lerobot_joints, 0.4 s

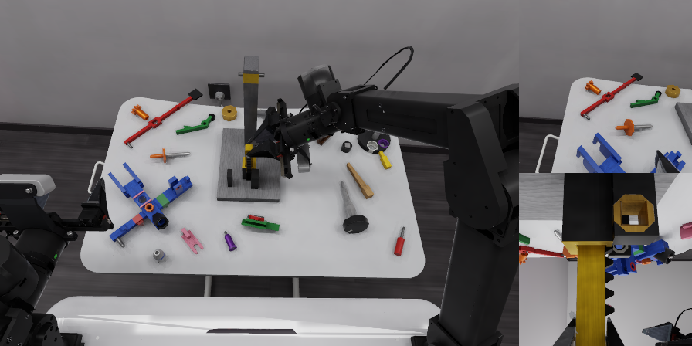R joints 25 120 78 -20 -47 124, 369 3 126, -3 80 -60, -100 -3 1, 16. L joints -3 2 0 -9 -1 -5, 246 292 200, 97 -4 -22, -2 -100 8, 88. Camera 0 -1 700, 48 -2 -88, 1 -100 3
{"right_j1.pos": 24.9, "right_j2.pos": 119.8, "right_j3.pos": 77.8, "right_j4.pos": -20.4, "right_j5.pos": -46.6, "right_j6.pos": 124.4, "right_grip.pos": 18, "left_j1.pos": -2.7, "left_j2.pos": 1.5, "left_j3.pos": 0.3, "left_j4.pos": -8.8, "left_j5.pos": -1.3, "left_j6.pos": -4.5, "left_grip.pos": 100}

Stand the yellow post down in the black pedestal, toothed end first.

{"right_j1.pos": 24.7, "right_j2.pos": 120.7, "right_j3.pos": 77.0, "right_j4.pos": -19.3, "right_j5.pos": -45.9, "right_j6.pos": 124.5, "right_grip.pos": 0, "left_j1.pos": -2.7, "left_j2.pos": 1.5, "left_j3.pos": 0.3, "left_j4.pos": -8.8, "left_j5.pos": -1.3, "left_j6.pos": -4.5, "left_grip.pos": 100}
